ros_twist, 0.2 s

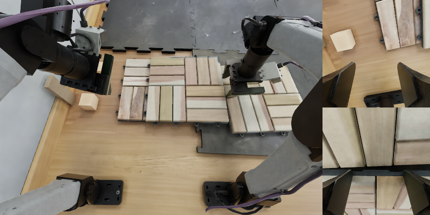R 367 -246 66, 1 -13 -99, -100 2 -1, 87. L 287 199 181, 41 -10 -91, -25 -97 -1, 71. Camera 58 3 560, 40 1 -92, 1 -100 -1

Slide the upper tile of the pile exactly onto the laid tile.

right_twist: {linear: {x: -0.001, y: 0.011, z: 0.003}, angular: {x: 0.06, y: 0.00, z: 0.01}}
right_gripper: {position: 0.087}
left_twist: {linear: {x: 0.000, y: 0.000, z: 0.000}, angular: {x: 0.00, y: 0.00, z: 0.00}}
left_gripper: {position: 0.072}
